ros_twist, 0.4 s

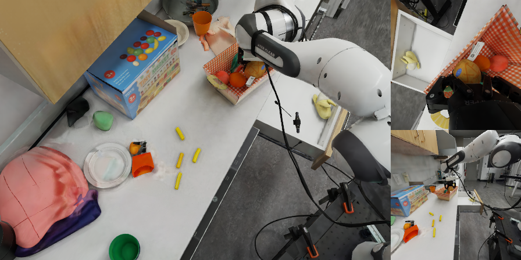R 714 -157 70, -5 2 -100, 71 70 -2, 69. Camera 348 439 906, 34 -29 -89, -65 -76 0

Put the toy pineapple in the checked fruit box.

twist: {linear: {x: 0.000, y: 0.000, z: -0.022}, angular: {x: 0.00, y: 0.00, z: 0.00}}
gripper: {position: 0.030}
